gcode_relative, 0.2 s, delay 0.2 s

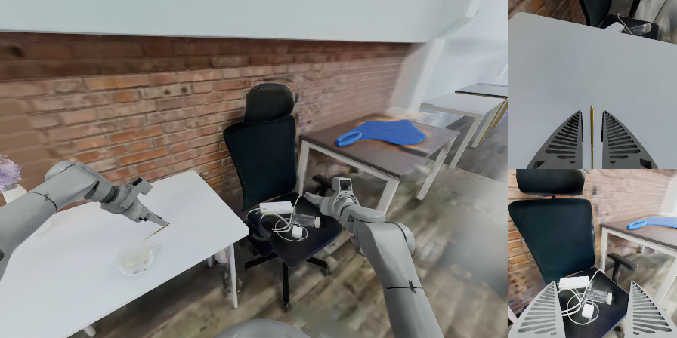R 535 -236 130, 91 0 -42, 0 -100 0, 119. L 473 412 41, 41 -29 -86, -58 -82 0, 35. Base. Camera -120 27 637, 86 2 -51, 2 -100 0

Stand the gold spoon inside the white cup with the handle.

T1 G91 G1 X0.0 Y0.0 Z0.0 A0.0 B0.0 C0.0 S119.2
T2 G91 G1 X0.5 Y-0.2 Z-1.3 A0.0 B0.0 C0.0 S20.2
